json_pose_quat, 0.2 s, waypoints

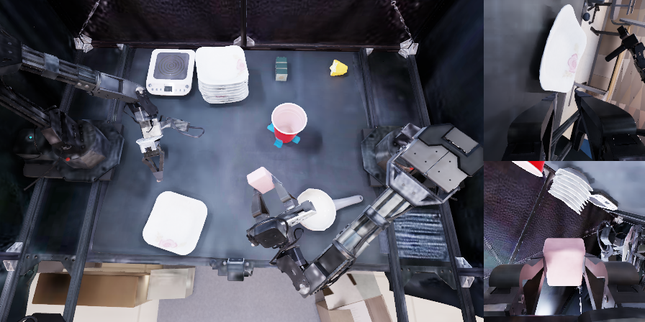R -146 -63 208, 93 36 -8, -36 81 -46, 35. L -100 214 97, -80 -25 -55, -49 -26 83, 18. Camera -314 -22 805, 35 2 -94, 3 -100 -1
{"right": {"position": [-0.146, -0.063, 0.208], "rotation": [0.676, -0.306, 0.669, -0.037], "gripper": 0.035}, "left": {"position": [-0.100, 0.214, 0.097], "rotation": [0.368, 0.733, -0.487, -0.300], "gripper": 0.018}}

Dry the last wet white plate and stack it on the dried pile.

{"right": {"gripper": 0.000}, "left": {"position": [-0.104, 0.216, 0.071], "rotation": [0.369, 0.733, -0.488, -0.299], "gripper": 0.019}}
